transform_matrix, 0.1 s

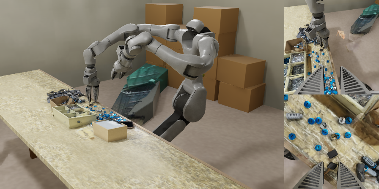R 603 -299 26, 0 0 -100, 84 -55 0, 34. L 505 -8 270, 9 -71 -70, -99 -10 -3, 39. Camera 961 1686 797, -32 -88 -34, -94 34 0
right matrix: 0.545 0.838 -0.004 0.603 0.838 -0.545 -0.004 -0.299 -0.006 -0.002 -1.000 0.026; gripper: 0.034
left matrix: 0.052 -0.995 0.090 0.505 -0.695 -0.101 -0.712 -0.008 0.717 -0.026 -0.696 0.270; gripper: 0.039

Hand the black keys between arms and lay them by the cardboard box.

right matrix: 0.545 0.838 0.000 0.604 0.838 -0.545 -0.006 -0.300 -0.005 0.003 -1.000 0.023; gripper: 0.036
left matrix: 0.053 -0.994 0.092 0.505 -0.694 -0.103 -0.713 -0.008 0.718 -0.026 -0.696 0.271; gripper: 0.040
